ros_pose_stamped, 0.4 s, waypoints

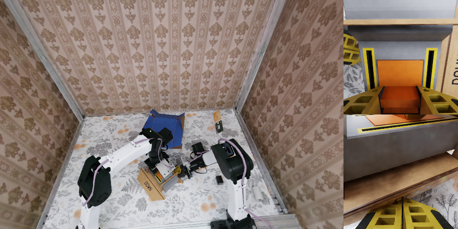R 266 -63 37, -18 94 -28, 98 18 -1, 0. L 256 10 120, -14 -10 -98, -60 80 0, 35. Camera -89 -35 896, 67 -4 -74, -7 -100 -1
right_pose: {position: {x: 0.2663, y: -0.0631, z: 0.0375}, orientation: {x: -0.513, y: -0.613, z: -0.381, w: 0.465}}
right_gripper: {position: 0.0000}
left_pose: {position: {x: 0.2556, y: 0.0100, z: 0.1199}, orientation: {x: 0.313, y: -0.946, z: 0.025, w: 0.084}}
left_gripper: {position: 0.0355}

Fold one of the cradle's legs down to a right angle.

right_pose: {position: {x: 0.2863, y: -0.0905, z: 0.0483}, orientation: {x: -0.511, y: -0.614, z: -0.384, w: 0.464}}
left_pose: {position: {x: 0.2576, y: 0.0079, z: 0.1204}, orientation: {x: 0.314, y: -0.945, z: 0.030, w: 0.082}}
left_gripper: {position: 0.0000}
